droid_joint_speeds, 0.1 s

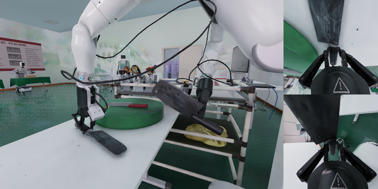R joints 41 -61 -91 77 -37 -15 25, 3 166 111, -11 86 -49, 30 -45 -84, 31. L joints -81 60 78 -16 72 41 130, 467 376 21, 28 -10 -95, 15 99 -6, 38. Camera -98 709 306, 57 -80 -19, -82 -58 -2

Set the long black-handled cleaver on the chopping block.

[0.00, 0.00, 0.00, 0.00, 0.00, 0.00, 0.00, 1.00, -0.02, 0.03, -0.01, 0.06, -0.02, 0.06, 0.09, 1.00]
